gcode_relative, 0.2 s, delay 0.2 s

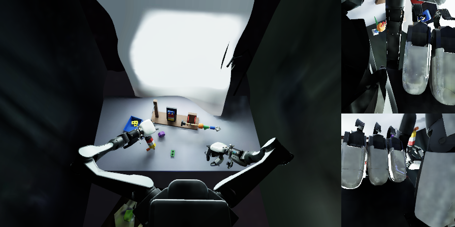R 234 -177 74, -56 73 -40, -83 -52 20, 19, tips 43 100 72, 45 53 77, 22 79 11, 36 77 -2, 48 76 -19. L 380 235 120, 1 -3 -100, 68 -73 4, 25, tips 17 -99 82, 21 -47 81, 16 -73 18, 32 -72 8, 49 -71 -4. Camera -127 50 1248, 51 3 -86, 6 -100 0

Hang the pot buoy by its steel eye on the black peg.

T1 G91 G1 X0.0 Y0.0 Z0.0 A0.0 B0.0 C0.0 S26.5
T2 G91 G1 X6.6 Y-3.8 Z12.7 A2.7 B-5.4 C-3.4 S9.6
